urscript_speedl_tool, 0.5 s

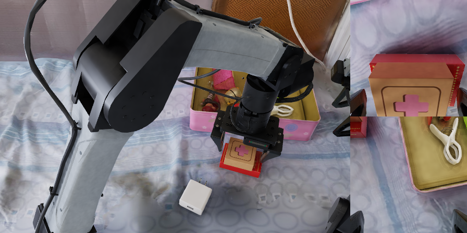R 338 443 405, -51 85 17, 32 0 95, 81. L 140 503 363, -2 100 -1, 95 2 -32, 86. Camera 548, 0 74 67, 100 0 0

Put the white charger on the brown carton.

speedl(in_tool([0.000, 0.000, 0.000, 0.00, 0.00, 0.00]), a=5) # right
rq_move(44) # right
speedl(in_tool([-0.028, -0.016, -0.073, -0.01, 0.01, 0.05]), a=5) # left
rq_move(34) # left
